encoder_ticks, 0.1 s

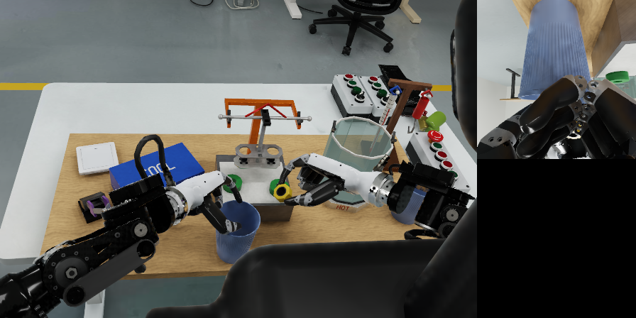R joints 35 -26 38 113 -80 -2 -34, 365 0 174, -10 96 -25, 99 11 3, 30, tips -47 125 179, -51 178 196, -54 128 145, -73 134 134, -93 140 125. L joints -25 41 -50 -118 74 -10 36, 350 79 141, -10 -84 -53, 99 -14 3, 49, tips 34 101 190, 36 184 201, 41 122 149, 63 127 142, 84 130 134. Camera -116 200 742, 70 -16 -70, -12 -99 10
2444,1748,2481,3333,1138,2021,1658,30,-47,125,179,-51,178,196,-54,128,145,-73,134,134,-93,140,125,1767,2517,1484,705,2890,1938,2453,49,34,101,190,36,184,201,41,122,149,63,127,142,84,130,134

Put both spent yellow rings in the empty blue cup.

2456,1770,2466,3322,1126,2019,1647,0,-47,125,179,-51,178,196,-54,128,145,-73,134,134,-93,140,125,1774,2548,1480,704,2921,1934,2401,45,34,102,190,36,183,201,41,122,149,63,127,142,84,130,134
